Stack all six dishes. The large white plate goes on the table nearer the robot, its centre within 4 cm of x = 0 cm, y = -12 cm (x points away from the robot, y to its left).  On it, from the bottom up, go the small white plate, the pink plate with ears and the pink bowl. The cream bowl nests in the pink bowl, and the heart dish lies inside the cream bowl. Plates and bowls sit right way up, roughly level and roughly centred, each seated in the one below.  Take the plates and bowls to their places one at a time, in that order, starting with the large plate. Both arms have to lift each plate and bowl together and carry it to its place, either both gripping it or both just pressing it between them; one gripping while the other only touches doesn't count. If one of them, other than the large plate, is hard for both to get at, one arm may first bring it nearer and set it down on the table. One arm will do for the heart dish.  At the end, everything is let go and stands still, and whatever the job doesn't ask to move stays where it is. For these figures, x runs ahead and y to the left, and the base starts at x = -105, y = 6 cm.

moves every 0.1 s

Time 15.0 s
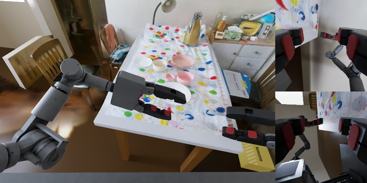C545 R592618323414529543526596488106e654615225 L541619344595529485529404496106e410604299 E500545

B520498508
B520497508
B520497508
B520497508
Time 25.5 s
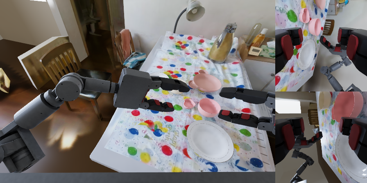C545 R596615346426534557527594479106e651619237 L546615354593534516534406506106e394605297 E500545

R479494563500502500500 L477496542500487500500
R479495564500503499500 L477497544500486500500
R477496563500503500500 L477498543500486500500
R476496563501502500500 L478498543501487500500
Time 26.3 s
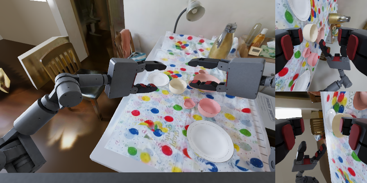C545 R576612400430535562525594476106e639612275 L526613391579534551529406519106e397609293 E500545

R473496561501502500500 L480498543500487500500e520505496
R474497561 L479498544501487500500
R474496561500502500500 L481497543500487500500
R474495561500503500500 L481497544500486500500
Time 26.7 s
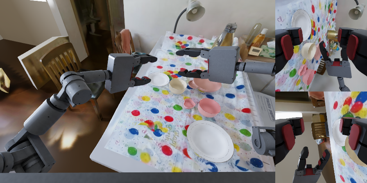C545 R565611426432534565524594475106e629602292 L518613409567535565525406525106e404610293 E500545

R476497552 L484499538500488500500
R480499545501502500500 L486501533501490501500e506492506
R486499528 L492502521501494500500e496492507
R495503515 L496502510500497500500
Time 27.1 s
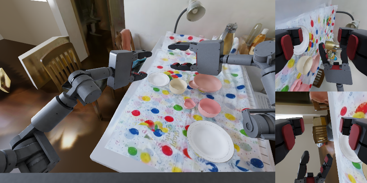C545 R557612441433534566524594476106e621593302 L513614421559535573521406527106e408608294 E500545

R497508506 L498508504
R499514501 L499514501
R501519500 L500519500e490505497
R501525500 L500524500e489505496
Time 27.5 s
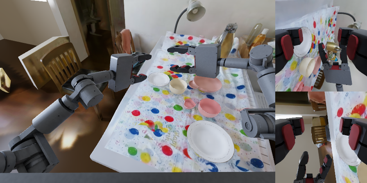C545 R558619443434534567524594476106e620593302 L513620422558535574521406528106e407609293 E500545

R500515500 L501514500
R500503500 L500504500
L500500500
hold
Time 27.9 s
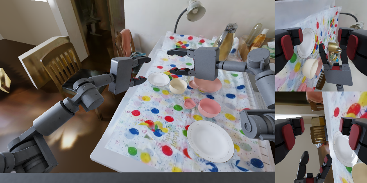C545 R558622442434535566524594475106e620594301 L512624422558535574521406528106e406611292 E500545

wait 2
R501505495500499500500 L502502499
R503510491500498500500 L504505498501498500500
R503512490500497500500 L504506498
R503511490 L504507498500498500500e502501498
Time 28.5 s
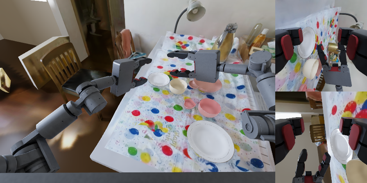C545 R559625439432534565525594477106e621595301 L514625421556534575521406527106e408612290 E500545

R501514494 L503512499e498500500
R499518498e501501499 L502515501
R498514499 L502512501
R498508499 L502508501
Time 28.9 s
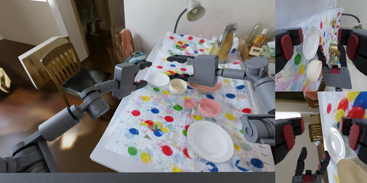C545 R558631438431534564525594476106e621597299 L515631421555535576521406528106e408613290 E500545

R496505498 L503506502
R495502498 L505504502e498494506
R493502497 L506501502e497492508
R492500496 L506498503
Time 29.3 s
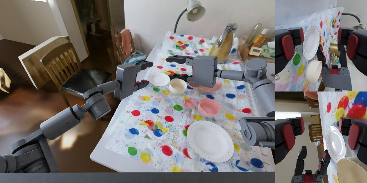C545 R557632438432534565525594477106e621599298 L517632422555535576521406528106e408612291 E500545

R491498496 L505496503
R491499496 L504495502
R493496497 L503493500
R496493497 L502491500
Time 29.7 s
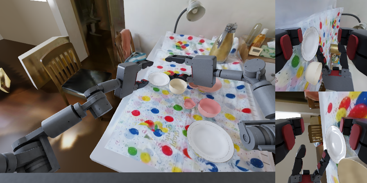C545 R556630437433534566527594479106e620601297 L517631424554535576523406527106e409610293 E500545

R496488497 L500488500e495491508
R496484499 L500484500e494490510
R497470500 L500471500
R499458500 L501460500
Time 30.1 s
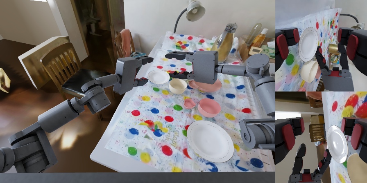C545 R555624437433535565527594478106e621600297 L516625424554536576522407528106e407607296 E500545

R500463500 L501464501
R499472500e505486506 L501472500
R498486499 L501485499
R498496499 L501495499
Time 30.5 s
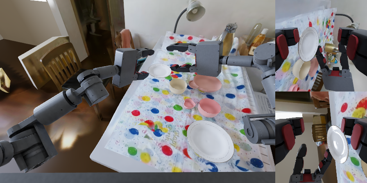C545 R555611437432534565526594478106e622595300 L516612424555535576522406527106e407601300 E500545

R498499498
R498500498
R498500499
hold
R498499499
R498499499
R498500499
R498500498
R498499499
R498500499
hold
R500500492 L504499495499501499500
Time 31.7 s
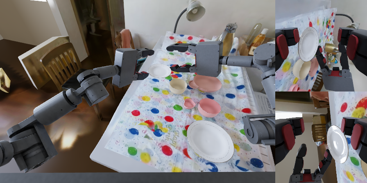C545 R555611437432534565526594478106e623596299 L516612424555535576522406528106e406601300 E500545

R503500486 L506499490499502499500
R508500472499499502500 L511500479500506498500
R513500460499498502500 L516499469501508498500
R518501451499498502500 L519499461500510498500
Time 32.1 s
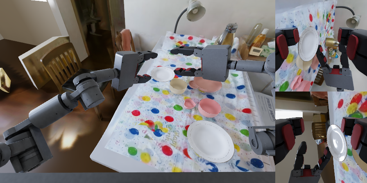C545 R560611424431533565526594480106e629604291 L521612414562534571524406524106e402604298 E500545

R520501446 L522500456500512498500
R520502444499498502500 L521500456500512498500e492514489
R520502444500498503500 L521500455500512498500e496516487
R519501445500499503500 L521501456499511497500
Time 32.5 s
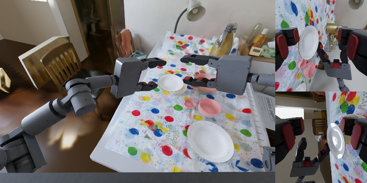C545 R570611401429531564525595482106e638614274 L531613395574532559527405518106e398608295 E500545

R518502446499498502500 L520501457499511497500
R518502447499498502500 L520501457500511498500
R517501447500498502500 L521500458500511498500e499508493
R517501446 L521500458499511498500e503509492
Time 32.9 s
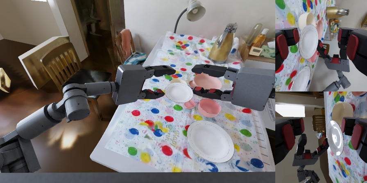C545 R578612379427529562524596483106e644620256 L539613378584530546528405512106e394609294 E500545

R517501447499498502500 L521501457499511498500
R517503446499498503500e504507459 L521500457499512498500
R518501446500498503500e501506459 L521500457499512497500
R517502445 L521499457499511497500e508508493
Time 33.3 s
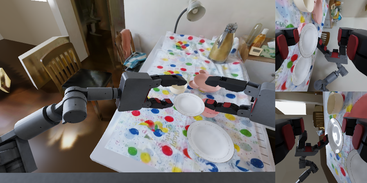C545 R587612356425527561522596485106e647622239 L548614360591528530527404507106e393609294 E500545

R516501445499498502500 L521499457499511498500e515511491
R517502447500498502500 L521501457499511498500
R517504447500498502500 L522503457499511498500
R517506447 L522504458499511498500
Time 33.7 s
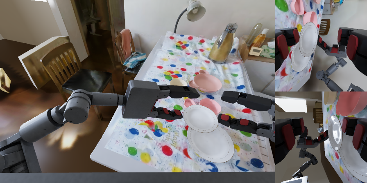C545 R595614334423526559521597486106e646622223 L558616341595526514526403503106e397611292 E500545

R516506447500498502500 L521504458499511498500e519508492
R513508455 L518506464499510498500e521512488
R512509463500499502500 L514508470499508498500
R507507477 L509506480499505499500
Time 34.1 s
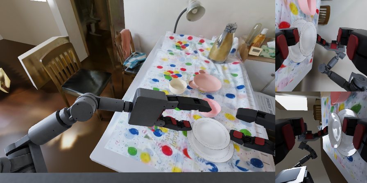C545 R601617317422524558520597487106e643622212 L565619328597524501524403499106e403614290 E500545

R503505488e493505503 L505504490
R500506495e492508509 L502506496e506506493
R499509499 L501508499e506507491
R499507500 L500508499
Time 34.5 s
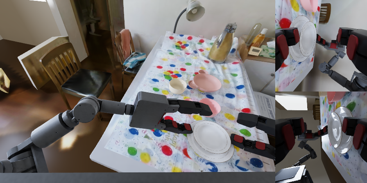C545 R602621315422524557520597487106e641624213 L565622326597524501524403498106e404616287 E500545

R499505499 L500505499
R501504498e496505509 L499504500
R503504498e497505511 L497504500
R504504498 L495503500
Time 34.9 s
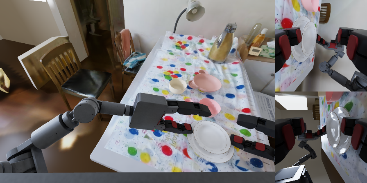C545 R602623314421523557519597487106e639625215 L565623326597523500523403499106e404616287 E500545

R505503498 L494503500
R507502498 L493503502
R508501498e503500508 L492501502
R505500499e501501508 L495500501
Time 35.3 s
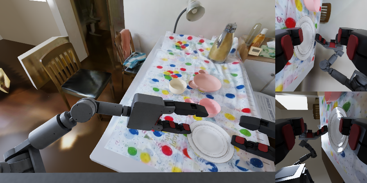C545 R604623313421523557519597487106e640625217 L562624326597523500523403500106e402617286 E500545

Le503502497
Le504502497
hold
hold
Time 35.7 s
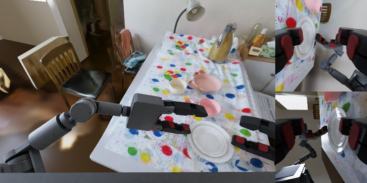C545 R605623313421523557519597487106e640625218 L562624326597523500523403500106e402617286 E500545

hold
R499496501 L498496502
R497491503 L497492504
R489487515 L488489516500496501500
R481485526500501500500 L480485526499493502500
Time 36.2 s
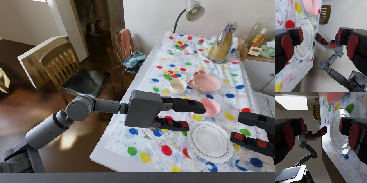C545 R602619317421523557519597486106e640626220 L559620330597524503524403501106e400617287 E500545

R473487537500502499500 L470487539500491503500
R467489546500502499500 L463491549500489503500
R465490550499502500500 L460491552500488503500e486499499
R464491550499502500500 L460493552499487503500e489498499
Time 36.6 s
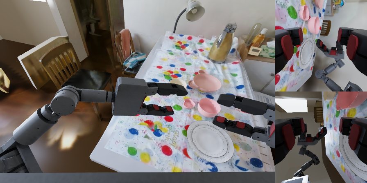C545 R587615337423524559519597485106e636629230 L543615350594528519527404506106e393615288 E500545

R465493550500503499500 L460496551499487503500
R464496550 L460496552500488503500
R464497551500502499500 L460498552499488504500
R464497551 L460499552499487503500
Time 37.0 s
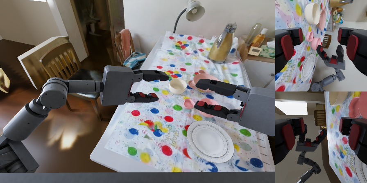C545 R572613358425525561519597484106e630630245 L526614372588532535530405512106e389612289 E500545

R465498551499502499500 L460499552499487503500
R464498550499503499500 L460499552498488503500
R464499549e482495531 L460500551498488503500
R466497550500502499500e482493532 L461499550499488503500e504493506
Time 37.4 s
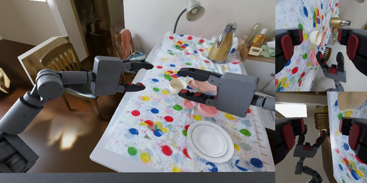C545 R556613379427527563520596482106e621629259 L509614394578537550531407520106e387609292 E500545

R464498549500502499500 L461499550499488503500e506493507
R465498550500503499500 L460500552498487502500
R464498549 L461500551498488502500
R465499550500502500500 L460500551498488502500
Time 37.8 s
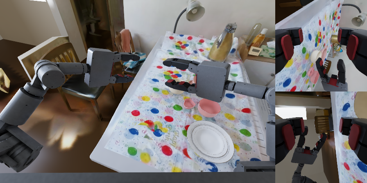C545 R542612400430527566520596481106e612624274 L491615416566542562530409529106e389604296 E500545

R464497549500502500500 L459500551498488502500
R464498549500502499500 L460499550498488502500
R463497550500502499500 L460500550497487502500
R464497550500502500500 L460500551497487502500
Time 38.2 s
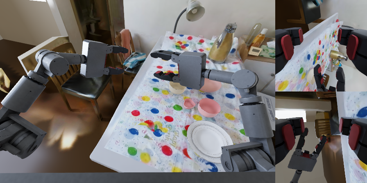C545 R526612422432528568520596480106e602615286 L474616438552546572527411538106e391596302 E500545

R467498546500502500500 L463500548498489502500
R469497543500502499500 L465498544498490502500
R478496530e497476520 L475499530498493501500e512480509
R487496519e504483513 L484499519499495500500e509488505
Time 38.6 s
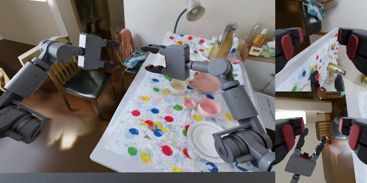C545 R514612437433529569520596479106e596605296 L460615453542549577523413543106e395586307 E500545

R495496510 L493499509
R499498503 L499500502
hold
hold
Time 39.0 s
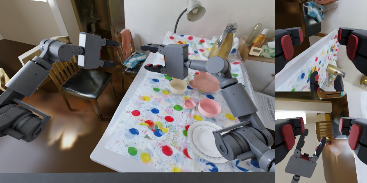C545 R514612438434529569520596479106e596603297 L459615455541549577523413543106e396585308 E500545

B498499494
B496499488
B493498483
B491497480
B490496478
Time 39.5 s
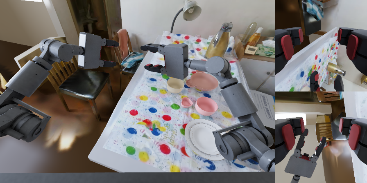C545 R516612441434529570520596479106e597604299 L462615458542549577523413543106e397585311 E500545

B490496477
B490496477
B490496477
B489496477
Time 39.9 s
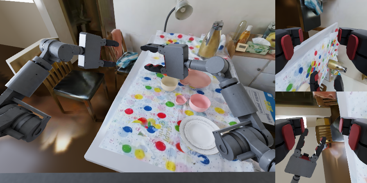C545 R512613441434529569520596479106e593604299 L457616458541549577523413543106e393586311 E500545

B489496477
B489497477
B490497477
B490497477
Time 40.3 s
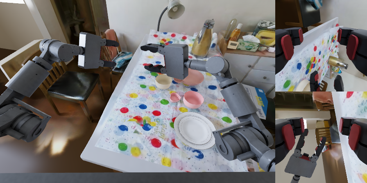C545 R516613442434529569520596479106e598605301 L462616459541549577523413543106e398586312 E500545

B490496478
B490496478
B493495478
B497495477
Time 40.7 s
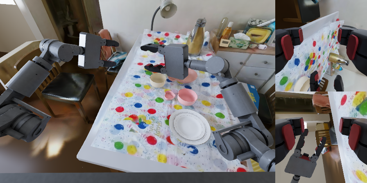C545 R515611445434529570520596479106e596603304 L461615462542549577523413543106e396584316 E500545

B500494477
B501493477
B503493477
B504493477
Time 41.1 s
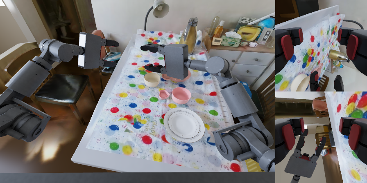C546 R515616438434529569520596479106e598608297 L461619454541549577522413543106e398589307 E500545

B504493477
B504493477
B504493477
B504493477
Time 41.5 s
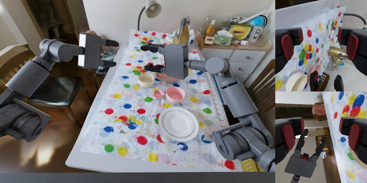C545 R521609442434529569520596479106e602601300 L467613458541549577523413543106e402583311 E500545

B505493477
B505493477
B505493477
B504493477
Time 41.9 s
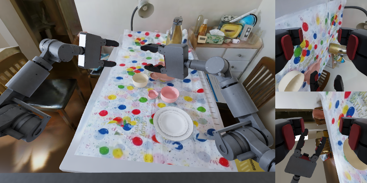C546 R514612439434529569520596479106e596603297 L460615456541549577523413543106e396585308 E500545

B504493477
B504493478
B504493478
B505493477
